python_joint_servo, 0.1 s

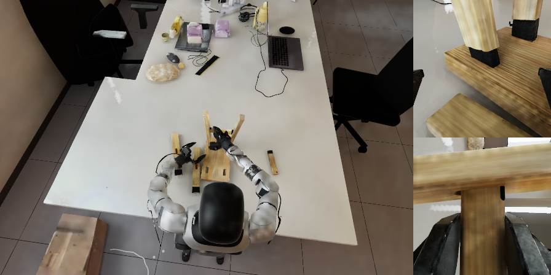R joints -55 -23 61 29 -25 6 -2, 449 34 144, 79 60 -14, 14 4 99, 25. L joints -38 35 -74 57 -79 -40 -42, 387 99 53, 67 -74 -10, -74 -67 0, 77. Camera -146 40 1057, 52 3 -86, 9 -100 3
right.servo_j([-0.966, -0.399, 1.058, 0.513, -0.439, 0.106, -0.043])
right.gripper.move(0.025)
left.servo_j([-0.666, 0.612, -1.288, 1.003, -1.375, -0.703, -0.727])
left.gripper.move(0.077)

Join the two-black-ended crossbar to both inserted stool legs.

right.servo_j([-0.938, -0.395, 1.056, 0.524, -0.434, 0.094, -0.074])
right.gripper.move(0.000)
left.gripper.move(0.078)
